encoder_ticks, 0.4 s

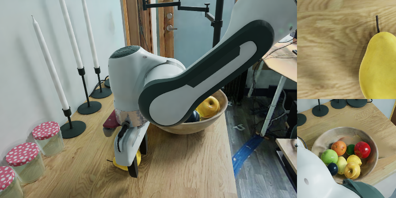R joints -1 22 2 -103 -3 126 55, 646 4 40, 0 0 -100, -14 -99 0, 79. Camera 526 432 510, 15 -85 -51, -99 -14 -7
2032,2300,2071,875,2017,3481,2673,79

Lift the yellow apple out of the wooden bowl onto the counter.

2019,2202,2066,872,2031,3388,2663,80
